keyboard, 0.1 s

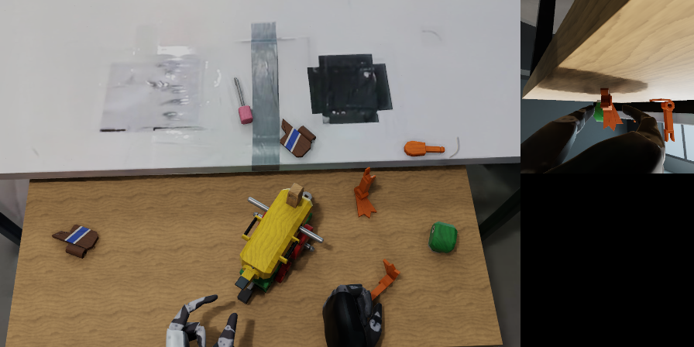R 179 943 206, 67 47 57, -65 0 76, 35, tips 0 99 171, 1 152 187, -13 98 116, -31 103 119, -51 105 116. L -55 854 170, 64 -28 72, -74 1 67, 32, tips 36 90 174, 37 140 185, 37 94 119, 53 96 115, 70 102 112. Camera 905, 0 91 42, 100 0 0

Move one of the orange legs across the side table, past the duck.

R> d4 f2 w2 x3 L> z6
